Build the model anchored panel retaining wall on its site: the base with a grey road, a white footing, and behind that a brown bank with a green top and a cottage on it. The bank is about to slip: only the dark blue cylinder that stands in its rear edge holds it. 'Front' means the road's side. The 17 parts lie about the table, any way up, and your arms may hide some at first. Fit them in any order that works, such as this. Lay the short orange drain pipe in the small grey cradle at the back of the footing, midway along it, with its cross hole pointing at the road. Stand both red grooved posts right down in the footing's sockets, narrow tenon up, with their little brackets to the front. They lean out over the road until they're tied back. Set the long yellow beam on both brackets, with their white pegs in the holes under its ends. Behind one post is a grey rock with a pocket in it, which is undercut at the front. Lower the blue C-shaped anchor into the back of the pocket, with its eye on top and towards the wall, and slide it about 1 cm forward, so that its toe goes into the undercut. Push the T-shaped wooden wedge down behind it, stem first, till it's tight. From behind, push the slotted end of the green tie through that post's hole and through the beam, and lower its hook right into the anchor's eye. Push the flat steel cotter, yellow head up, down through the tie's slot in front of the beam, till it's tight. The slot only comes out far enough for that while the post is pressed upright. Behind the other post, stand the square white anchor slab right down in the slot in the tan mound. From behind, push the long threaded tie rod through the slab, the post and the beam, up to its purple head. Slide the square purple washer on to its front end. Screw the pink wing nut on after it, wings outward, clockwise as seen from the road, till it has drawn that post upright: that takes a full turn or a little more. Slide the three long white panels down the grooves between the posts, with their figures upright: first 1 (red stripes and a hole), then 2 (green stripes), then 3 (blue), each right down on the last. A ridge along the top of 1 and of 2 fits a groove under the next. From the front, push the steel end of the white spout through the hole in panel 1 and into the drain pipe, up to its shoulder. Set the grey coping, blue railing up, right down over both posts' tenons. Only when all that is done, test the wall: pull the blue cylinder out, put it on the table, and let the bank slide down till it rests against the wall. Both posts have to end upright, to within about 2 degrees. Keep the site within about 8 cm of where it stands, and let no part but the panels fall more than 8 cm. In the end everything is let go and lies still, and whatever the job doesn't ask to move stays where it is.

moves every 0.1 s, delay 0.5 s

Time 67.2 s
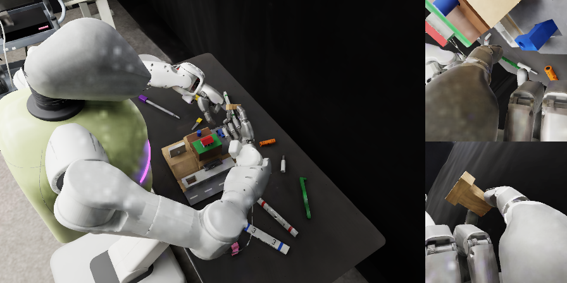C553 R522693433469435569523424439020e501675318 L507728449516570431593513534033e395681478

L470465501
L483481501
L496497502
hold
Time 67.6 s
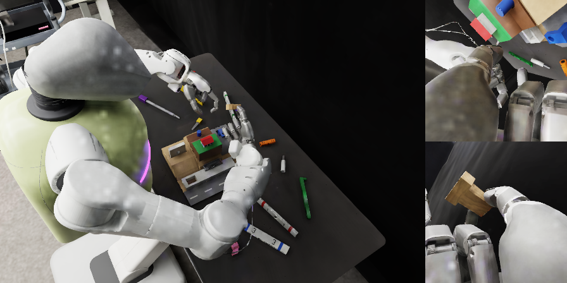C553 R522693433469435569523424439020e501675318 L494712449516570431593513534033e382673483

hold
hold
L505500503502500498500e502499501
L518498510507499491500e508498502
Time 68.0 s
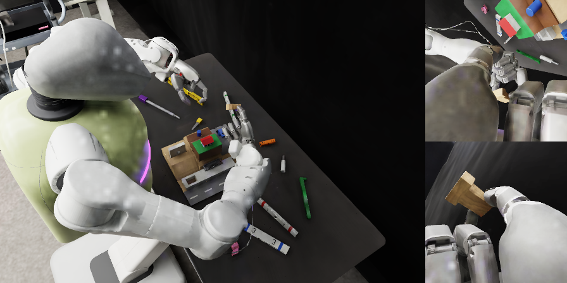C553 R522693433469435569523424439020e501675318 L486702449516571431593513535033e372666486

L532493518513498483500e514496503
L537489520517500480500e518493504
L532487516517502482500e518492504
L521490510511502488500e511494503
L508496504504501495500e504498501
hold
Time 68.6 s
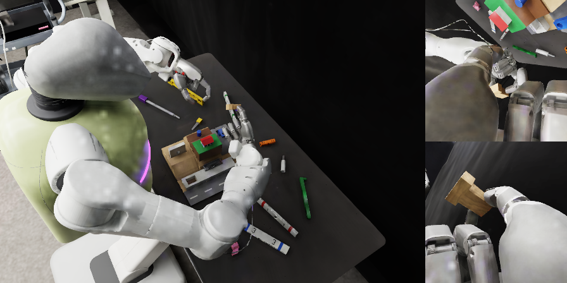C553 R522693433469435569523424439020e501675318 L491701453524574437593501536033e374665486

hold
hold
hold
L503497498502501498500e502499500
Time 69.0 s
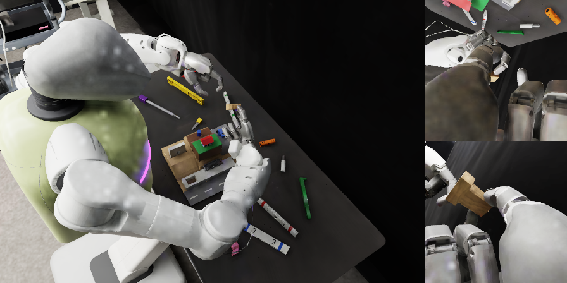C553 R522693433469435569523424439020e501675318 L502698459539578451591475532033e380663487

L509492494506504493500e507497501
L517485487511509486500e514493502
L521479481517514481500e520489503
L521475475522519478500e524484503
L517475470526523476500e526479502
L511479468528526476500e525475501
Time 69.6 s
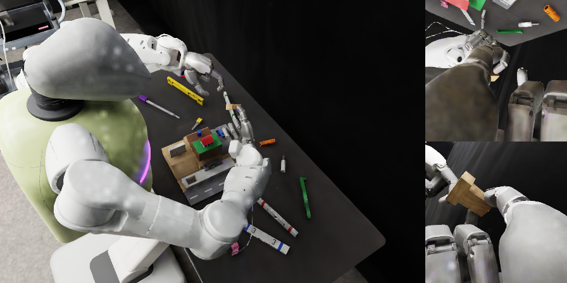C553 R522693433469435569523424439020e501675318 L503697458541578453591471530033e382662488

L504485471529527479500e523473500
L498492476529526482500e520473499
L495498484526523486500e516475498
L494500491520518491500e512479498
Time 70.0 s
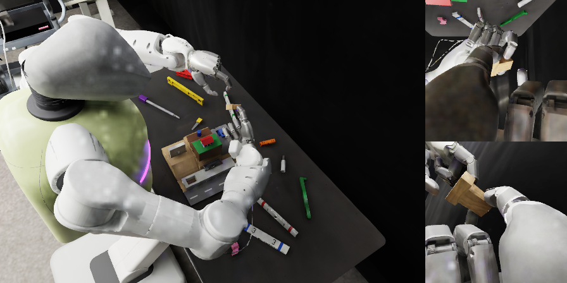C553 R522693433469435569523424439020e501675318 L511688449554576463581441496033e390657489

L496501496512511495500e507487498
L499500499505504498500e503495499
hold
hold
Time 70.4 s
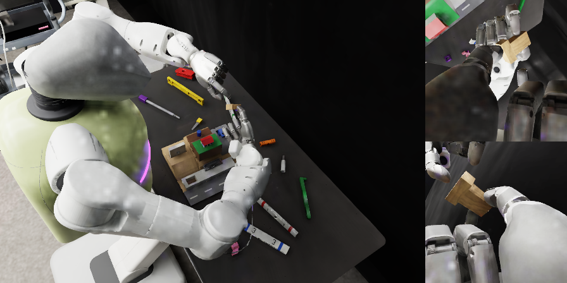C553 R522693433469435569523424439020e501675318 L511683437563572472549434442033e399646489

hold
hold
L503503499500500500518
L505505498500500500518
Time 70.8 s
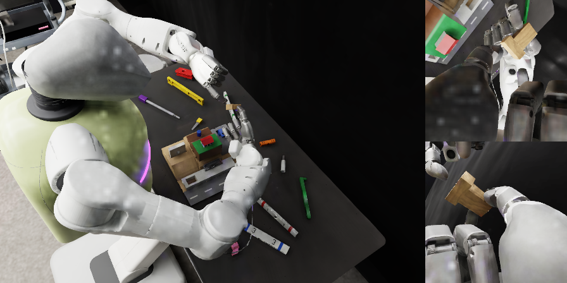C553 R522693433469435569523424439020e501675318 L510684435564572474536442427033e402641488

L505505498500500500509
L503503499e505491498
L502503499e506489498
L504501498
L504503498
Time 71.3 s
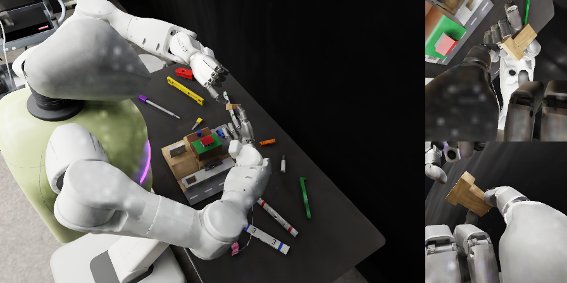C553 R522693433469435569523424439020e501675318 L511684435564572474536442427045e402641488

L504503499
L503503499
L503503498e505492498
L503503499e506491497
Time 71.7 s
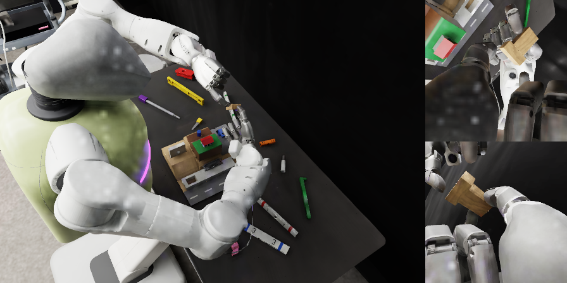C553 R522693433469435569523424439020e501675318 L512686434564572474536442427050e405639487

L502500499
L502501499499500500493
L503501499499500500493
L502502499
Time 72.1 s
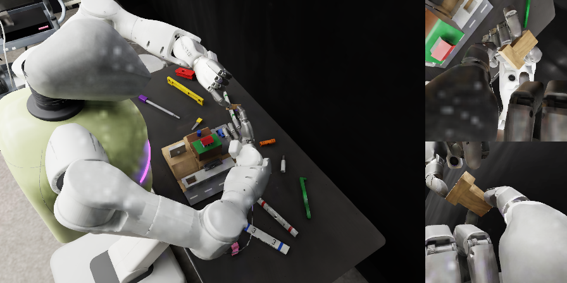C553 R522693433469435569523424439020e501675318 L513688434564572474536442427050e406639486

L502503499
L502502499e504494498
L502501499e504493498
L503500499
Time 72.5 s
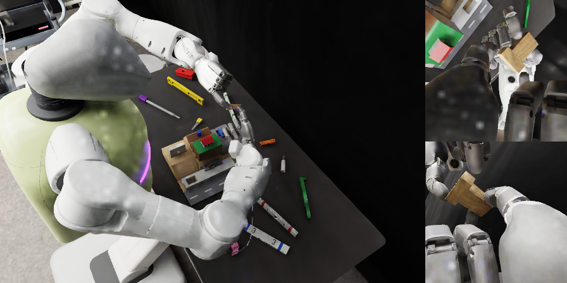C553 R522693433469435569523424439020e501675318 L514688433564572474536442427047e408637486

L503502499
L502502499
L501501500500499500460
L500500500500499500460
